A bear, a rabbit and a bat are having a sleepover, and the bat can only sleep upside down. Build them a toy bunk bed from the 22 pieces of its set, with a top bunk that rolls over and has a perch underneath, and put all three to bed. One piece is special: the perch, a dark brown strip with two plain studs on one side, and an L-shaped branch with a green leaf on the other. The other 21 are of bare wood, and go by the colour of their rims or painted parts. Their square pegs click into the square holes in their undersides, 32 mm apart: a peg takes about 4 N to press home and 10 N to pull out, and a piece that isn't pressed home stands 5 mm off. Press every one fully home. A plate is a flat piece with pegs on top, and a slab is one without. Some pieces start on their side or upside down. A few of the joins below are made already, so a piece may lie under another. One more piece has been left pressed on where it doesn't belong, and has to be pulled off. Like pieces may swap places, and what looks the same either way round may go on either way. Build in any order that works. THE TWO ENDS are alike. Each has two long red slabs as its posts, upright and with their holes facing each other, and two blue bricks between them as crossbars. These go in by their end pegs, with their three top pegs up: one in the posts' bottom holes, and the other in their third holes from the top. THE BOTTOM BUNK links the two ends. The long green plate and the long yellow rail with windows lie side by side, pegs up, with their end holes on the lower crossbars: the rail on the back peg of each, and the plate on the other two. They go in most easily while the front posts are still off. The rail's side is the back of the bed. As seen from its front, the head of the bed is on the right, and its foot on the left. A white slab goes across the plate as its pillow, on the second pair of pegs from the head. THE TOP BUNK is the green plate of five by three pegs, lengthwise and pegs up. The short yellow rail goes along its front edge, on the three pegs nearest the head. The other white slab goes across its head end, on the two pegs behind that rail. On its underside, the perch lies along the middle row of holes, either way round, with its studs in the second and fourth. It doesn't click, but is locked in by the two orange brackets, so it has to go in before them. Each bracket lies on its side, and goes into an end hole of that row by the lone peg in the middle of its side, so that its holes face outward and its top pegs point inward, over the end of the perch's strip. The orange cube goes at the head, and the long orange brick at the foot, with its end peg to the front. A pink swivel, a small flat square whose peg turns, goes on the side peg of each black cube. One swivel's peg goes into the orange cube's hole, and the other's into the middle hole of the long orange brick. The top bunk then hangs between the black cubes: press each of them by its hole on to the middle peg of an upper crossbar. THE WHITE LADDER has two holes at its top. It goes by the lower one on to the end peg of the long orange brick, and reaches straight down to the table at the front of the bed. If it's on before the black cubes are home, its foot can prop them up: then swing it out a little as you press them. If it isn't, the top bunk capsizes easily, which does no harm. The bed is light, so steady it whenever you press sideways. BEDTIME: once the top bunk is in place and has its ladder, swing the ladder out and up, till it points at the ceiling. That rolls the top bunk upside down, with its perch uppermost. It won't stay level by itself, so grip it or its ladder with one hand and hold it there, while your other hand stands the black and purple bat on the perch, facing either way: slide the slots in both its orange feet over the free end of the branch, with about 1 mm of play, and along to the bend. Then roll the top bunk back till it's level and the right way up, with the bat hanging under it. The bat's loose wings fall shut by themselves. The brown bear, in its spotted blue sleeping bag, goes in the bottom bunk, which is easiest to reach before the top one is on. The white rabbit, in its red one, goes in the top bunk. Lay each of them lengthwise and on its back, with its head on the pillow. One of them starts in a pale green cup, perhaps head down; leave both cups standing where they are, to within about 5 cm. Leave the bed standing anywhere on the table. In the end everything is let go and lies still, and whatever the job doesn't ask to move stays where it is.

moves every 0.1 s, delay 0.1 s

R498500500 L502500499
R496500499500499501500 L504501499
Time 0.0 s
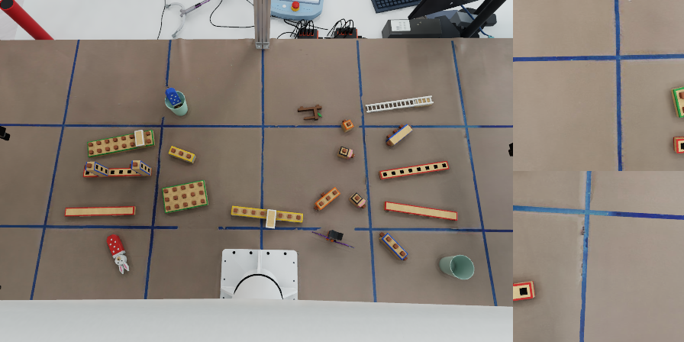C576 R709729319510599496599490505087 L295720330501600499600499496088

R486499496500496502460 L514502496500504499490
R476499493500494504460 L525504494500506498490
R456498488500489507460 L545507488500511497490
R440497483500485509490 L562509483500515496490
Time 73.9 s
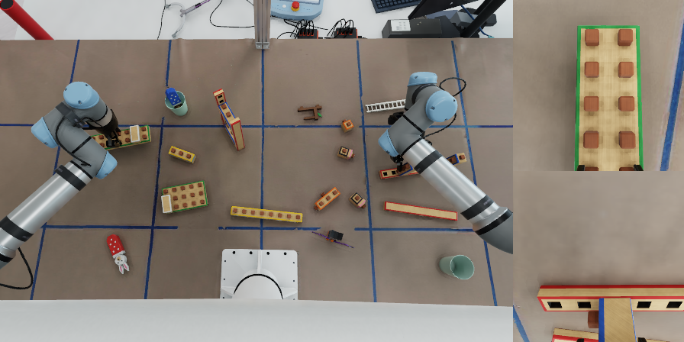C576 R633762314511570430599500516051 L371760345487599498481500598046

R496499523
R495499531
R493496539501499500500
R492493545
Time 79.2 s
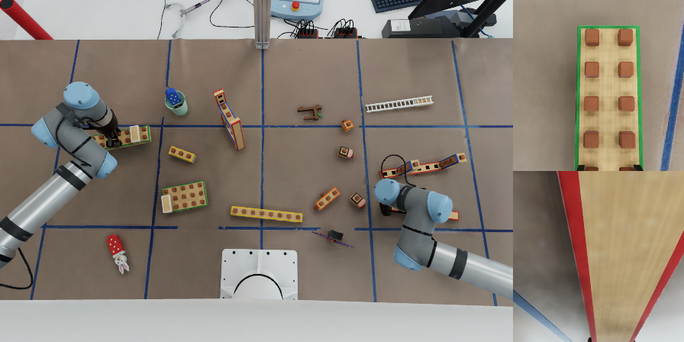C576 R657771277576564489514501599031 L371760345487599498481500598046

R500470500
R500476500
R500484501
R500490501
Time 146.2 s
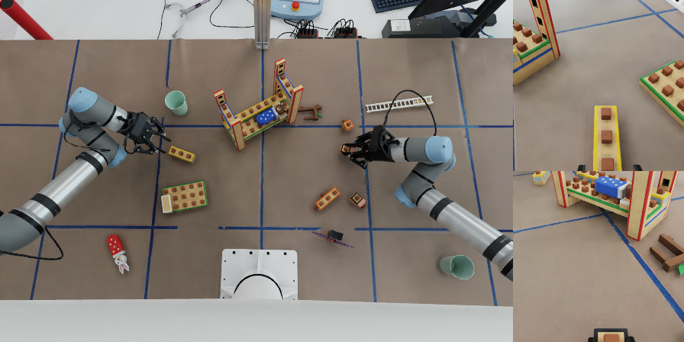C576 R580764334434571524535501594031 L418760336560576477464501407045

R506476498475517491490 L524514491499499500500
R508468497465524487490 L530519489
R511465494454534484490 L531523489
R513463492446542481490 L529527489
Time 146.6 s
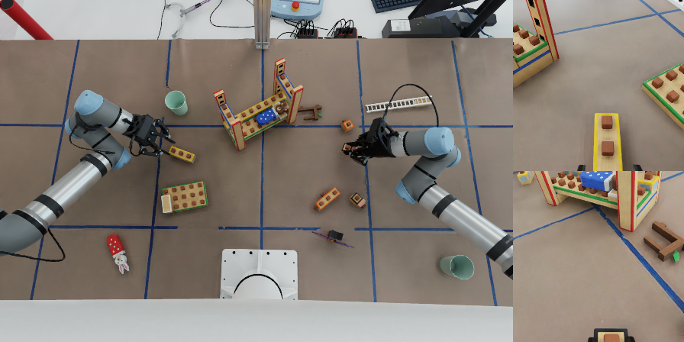C576 R581760333441579517546515588031 L422762334560576477464500407045

R514468491440550479490 L525526490
R514473490437555478490 L521524491
R513485489436558477490 L515518493
R513496489435560476490 L511513495
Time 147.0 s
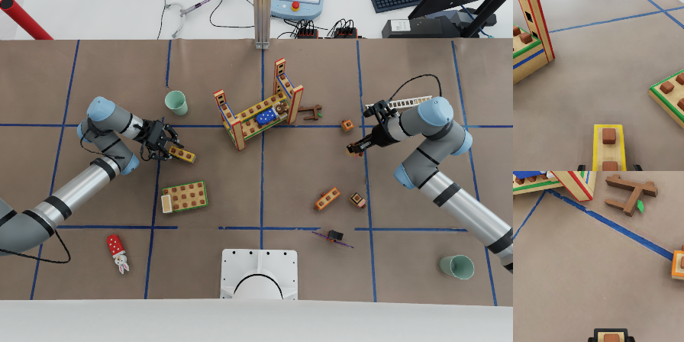C576 R585753331459591495578538550031 L428768332561576477465500406045

R511511490436558476490 L507509497500500500493
R511523491437556476490 L504506498500500500493
R509534493441549477490 L503504498500500500460
R507541494446542479490 L502503499500500500460
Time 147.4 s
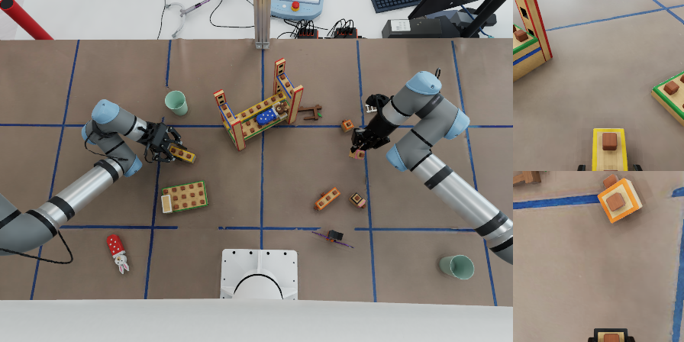C576 R588755328467587463594530487031 L430770331561576477465500406042

R504543496459531484490 L502502499500500500460
R502544498470522489490 L502502499500500500462
R500538498482513493490 L501500499500500500468
R500531499490507496490 L501498499500500501468
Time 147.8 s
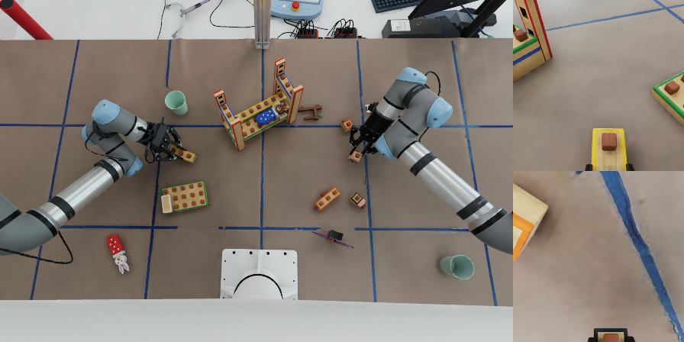C576 R589766327465574442588505453031 L430770331561576478465501406032

R500521499495504498490 L501489499500500501468
R500514499497502499490 L501480499
R499508500499501500514 L500472499
R499504500499500500508 L500467499
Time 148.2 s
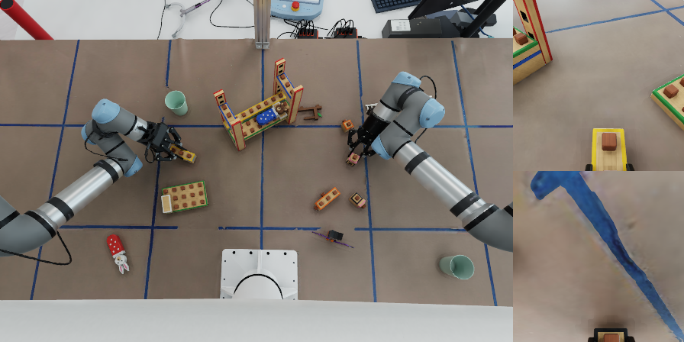C576 R590772327464571439586500449031 L431768331560577478465500406032

R499502500499500500508 L500471499
R499500500500500500508 L500477499
R500499501500500500507 L499485500
L499492500
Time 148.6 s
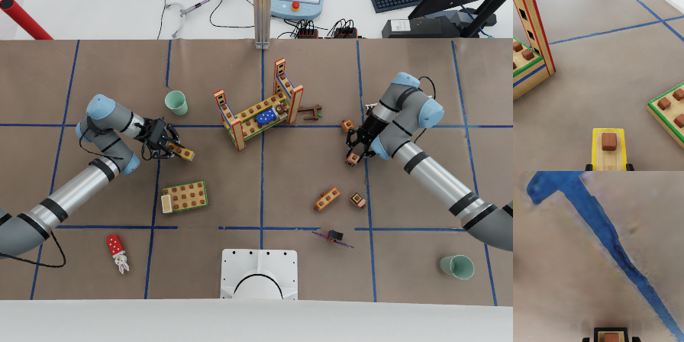C576 R589772327464570439586500449040 L431761331560577478465500406032

R502496504 L499496500
R503493506
R506486512
R509481517
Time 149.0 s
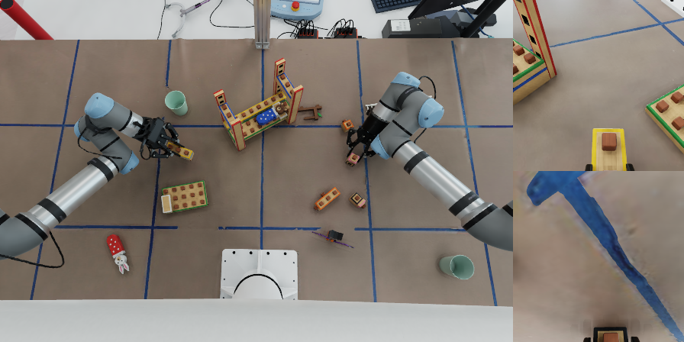C576 R590772327464570439586500449039 L431759331560577478465500406032

R513473523
R515466527501499501500
R511460520508489503506
R505456512515480506506
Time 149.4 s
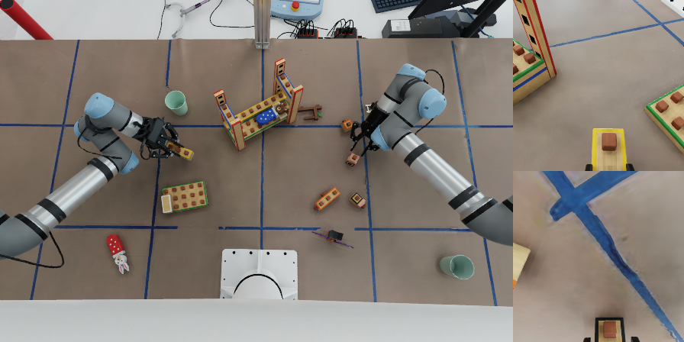C576 R592766332464571439586500449039 L431759331560577478465500406032

R495458496524466509506
R486462483530456511506
R479470471533446511500
R471477462534439512500
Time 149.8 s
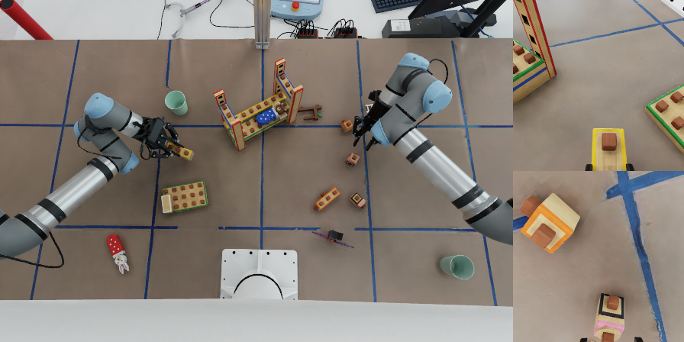C576 R592757332474579444595512473045 L431759331560577478465500406032

R467483457532434511500
R464488454531431510500
R463492453528428508500
R462495451525427506500
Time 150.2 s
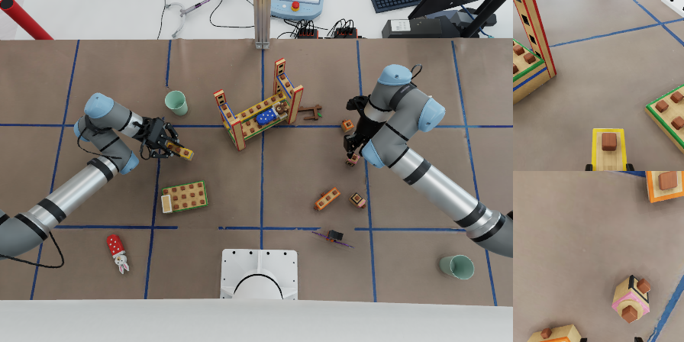C576 R584752322493591459593521530045 L431759331560577478465500406032

R461498451522426503500
R461499450519425500500
R461502449517425497500
R462503448515425494500
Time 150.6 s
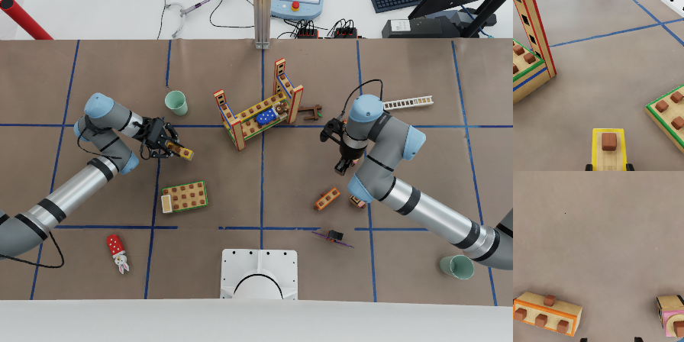C576 R575752311510597479556512582045 L431759331560577478465500406032

R463505447513425490500
R464505447511425487500
R465505449509429484500
R467505450508433483500
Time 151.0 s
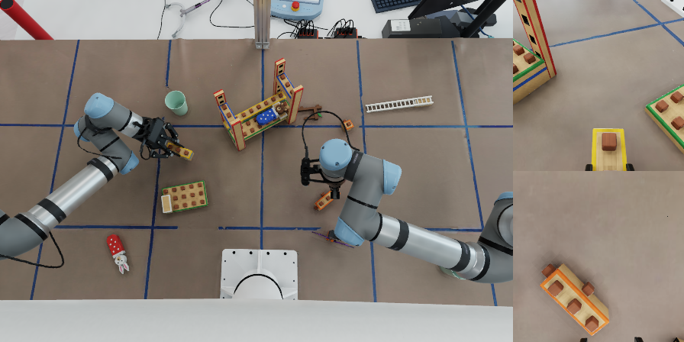C576 R566754298524597501497500600045 L431759331560577478465500406032

R473505457506444483500
R478504463505454485500
R484502474504468489500
R489501482502479492500
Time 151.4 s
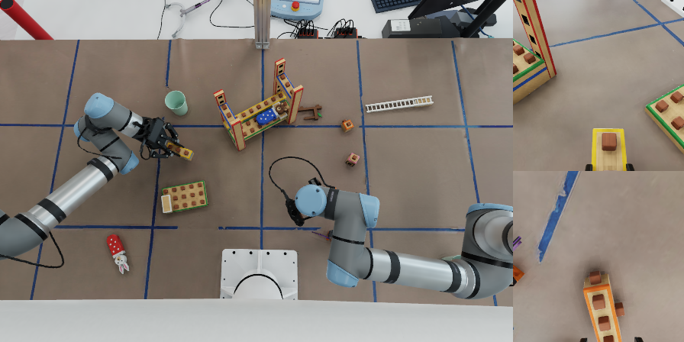C576 R559755287532593520450498587045 L431759331560577478465500406032

R493500489501488495500
R496500494501494498500
R498500497500497499500
hold
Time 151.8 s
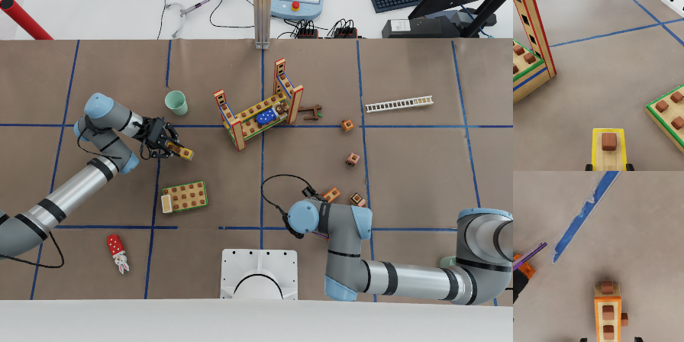C576 R557756284533591526439500579045 L431759331560577478465500406032

hold
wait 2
R500501500 L500500499500499499490
R500502499 L499499498500498499490
R500510499 L498498490500492499490
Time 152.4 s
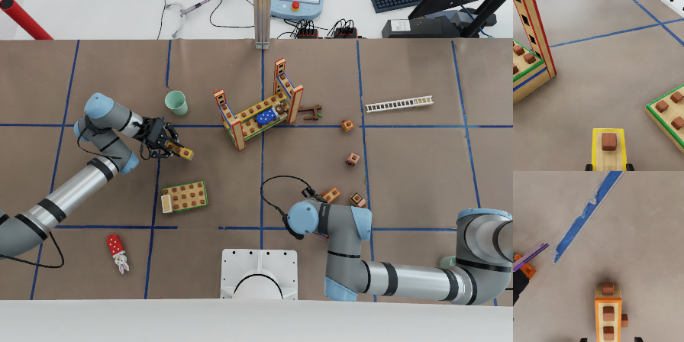C576 R557756284533591526438500579045 L431759331560577478465500406032

R500518499 L496498481501486498490
R502528500 L495496463501476498490
R504536502500499500500 L495494447501468497490
R507539505 L494490432500463498490
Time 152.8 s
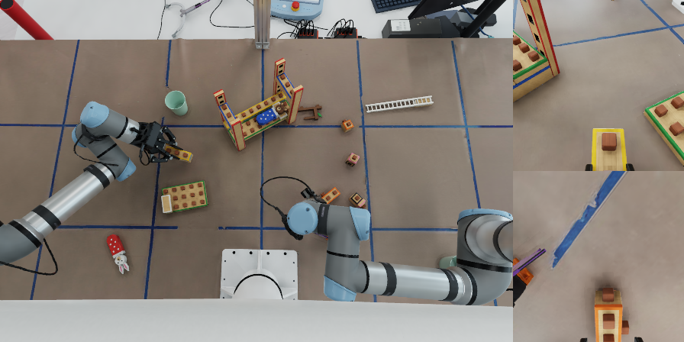C576 R556759284533591526438500578045 L430759327563576485475501403032

R510539507 L493486422499461499490
R510534507 L490489424498466499490
R510529507 L487493428498472500490
R509521506 L489504447498481500490
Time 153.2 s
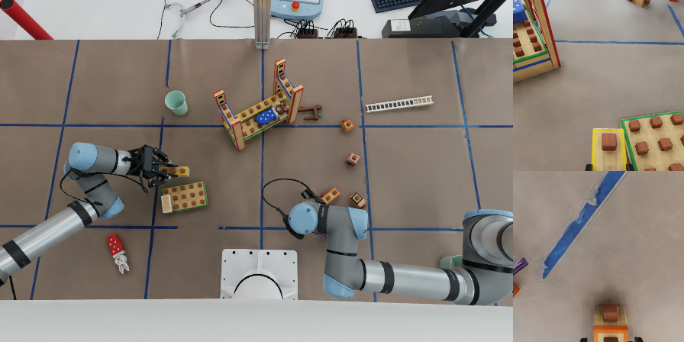C576 R558768285533591526437500578045 L428758310565576505506501400032

R507515505 L492514464498488500490
R505510504500500500492 L495516479499494500490
R504506503500500500492 L498515488
R503504502500501500460 L498511494
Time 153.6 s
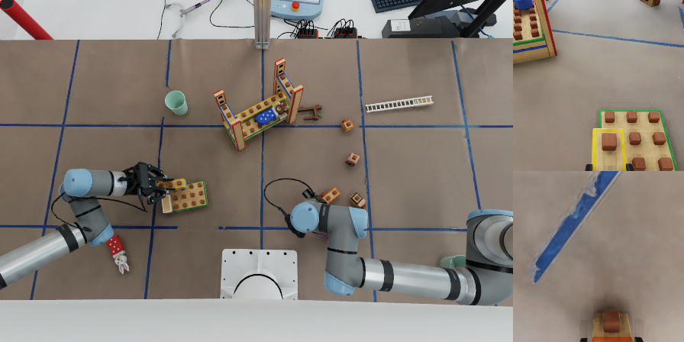C576 R559772286533591527437500578045 L426760299564576512518500402032

R502502501500501499460 L498508496
R502502501500501499461 L499504498
R502501501501501499463 L499503499
R501500501501500500468
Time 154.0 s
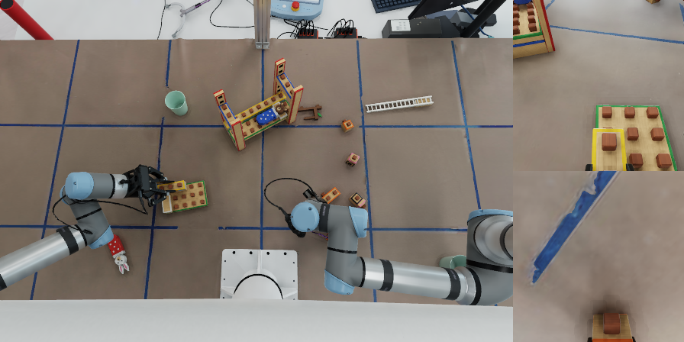C576 R560773286533591526437500578032 L426762298564576512519500402032

R501499501501500500468
R501494501500500500468
R501489500
R501484500
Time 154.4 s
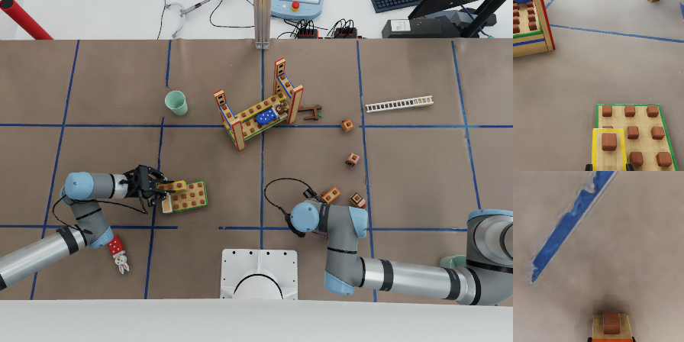C576 R560772286533591527437500578032 L425762298564576512519500402032

R502481500
R501483501
R501486501
R500491501
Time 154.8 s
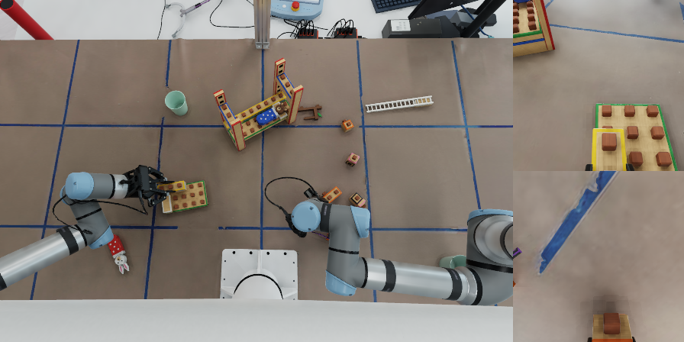C576 R560768286533591526437500578032 L425762298564576512519500402032

R500495501
R500497501
R500498501
hold
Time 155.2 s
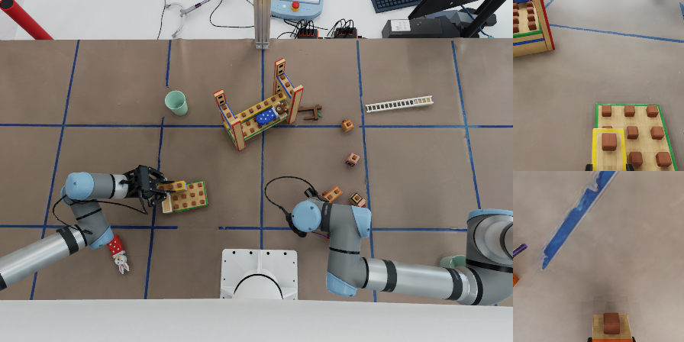C576 R560767286533591526437500578032 L425762298564576512519500402032

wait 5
R500500500501501500490
R500498500502501501490
R499492502506506504490 L500501499
R498486503510509507490 L500502499
R497477505518518515490 L500503499500500501490
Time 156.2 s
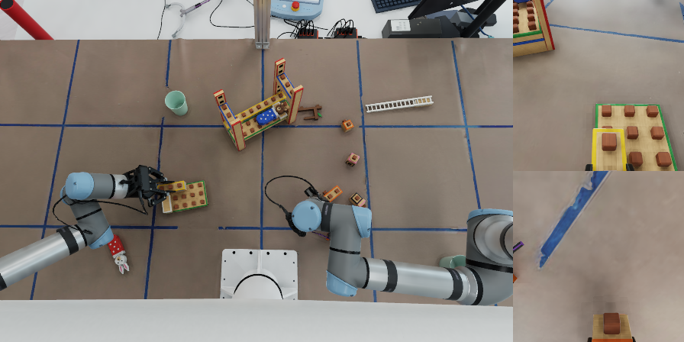C576 R560765286532590528439498579032 L425762298564576512519500402032

R496469508525526522490 L500504498
R494463511531535532490 L499504499
R492460513535542540490 L499504499
R490461515535546549490 L499503499
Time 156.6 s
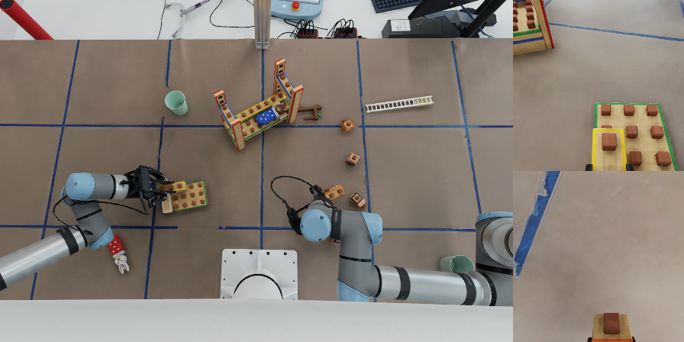C576 R559759288524589539458473587032 L425763298564576512519500402032

R489464516535549555490 L499503500
R489470517532549562490 L500503500
R489475518530548566490 L500504500
R489482518525546571490 L500504500
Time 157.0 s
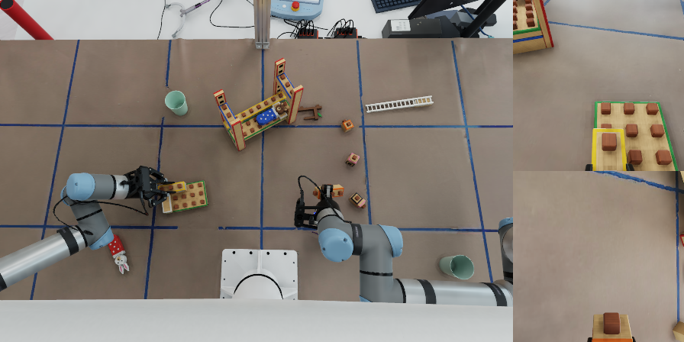C576 R556751293507580559512440579032 L425763298563576512519500402032

R490489518522543575490 L500504500
R492498516518537575490 L500504500
R494505515514532573490 L500503500
R496513512511524565490 L500502500
